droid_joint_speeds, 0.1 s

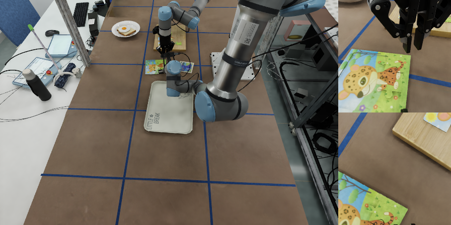R joints 28 -43 83 -88 108 126, 442 -43 54, 0 -1 -100, -83 -55 0, 20. L joints -27 -120 -70 -169 -106 -10, 432 75 19, 18 -68 -72, -97 -25 -1, 0. Camera 375 1115 984, 3 -59 -81, -100 -3 -1

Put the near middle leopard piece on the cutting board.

[-0.03, 0.32, -0.55, 0.27, -0.02, 0.72, 0.76, 0.00, 0.00, 0.00, 0.00, 0.00, 0.00, 1.00]
